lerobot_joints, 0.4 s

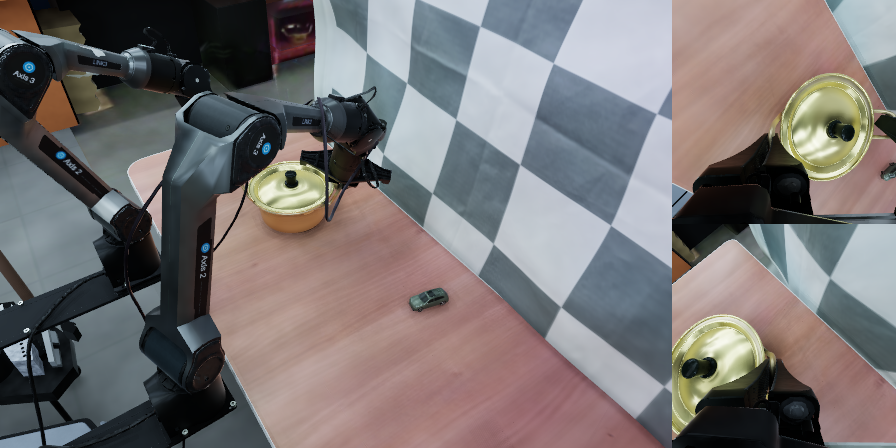R joints 17 110 -78 31 47 -46, 385 76 88, 18 47 -86, 76 -62 -18, 9. L joints 16 71 -37 -9 46 -26, 232 200 89, 29 -5 -95, 71 -65 26, 6. Camera -15 -541 645, 40 63 -67, 85 -53 0
{"right_j1.pos": 17.5, "right_j2.pos": 110.5, "right_j3.pos": -78.0, "right_j4.pos": 31.4, "right_j5.pos": 46.5, "right_j6.pos": -46.1, "right_grip.pos": 9, "left_j1.pos": 16.0, "left_j2.pos": 70.9, "left_j3.pos": -37.0, "left_j4.pos": -9.0, "left_j5.pos": 45.9, "left_j6.pos": -26.0, "left_grip.pos": 6}

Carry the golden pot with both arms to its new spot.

{"right_j1.pos": 17.1, "right_j2.pos": 107.5, "right_j3.pos": -79.4, "right_j4.pos": 29.1, "right_j5.pos": 50.1, "right_j6.pos": -41.7, "right_grip.pos": 0, "left_j1.pos": 15.6, "left_j2.pos": 68.9, "left_j3.pos": -41.7, "left_j4.pos": -8.0, "left_j5.pos": 52.8, "left_j6.pos": -26.4, "left_grip.pos": 0}
